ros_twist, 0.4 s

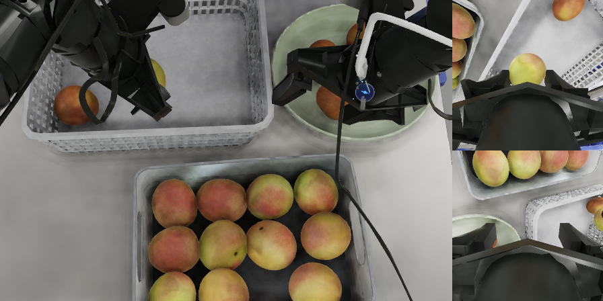R 374 -86 137, 17 47 -86, -2 88 48, 79. L 414 111 135, 32 -22 -92, 78 61 13, 51. Camera 3 1 726, 47 2 -88, 1 -100 -2

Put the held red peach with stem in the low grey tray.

right_twist: {linear: {x: -0.044, y: 0.032, z: 0.038}, angular: {x: 0.39, y: 0.06, z: -0.07}}
right_gripper: {position: 0.080}
left_twist: {linear: {x: -0.068, y: -0.084, z: 0.033}, angular: {x: -0.36, y: -0.01, z: -0.12}}
left_gripper: {position: 0.047}
